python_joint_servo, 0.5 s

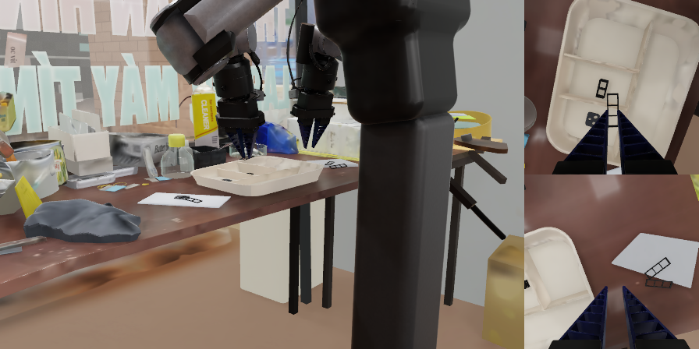R joints -27 -37 38 -129 -27 109 -11, 293 -169 73, 28 -9 -96, -34 -94 -1, 23. L joints -45 41 -47 -110 58 82 102, 321 52 72, 5 -32 -94, -97 -23 3, 15. Camera -508 952 285, 64 -74 -21, -76 -65 0
right.servo_j([-0.475, -0.638, 0.662, -2.252, -0.476, 1.900, -0.200])
right.gripper.move(0.023)
left.servo_j([-0.791, 0.711, -0.825, -1.920, 1.008, 1.427, 1.777])
left.gripper.move(0.015)

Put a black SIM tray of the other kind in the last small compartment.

right.servo_j([-0.489, -0.831, 0.679, -2.227, -0.625, 1.907, 0.553])
left.servo_j([-1.039, 0.373, -0.926, -1.466, 1.045, 1.409, 2.031])
left.gripper.move(0.009)
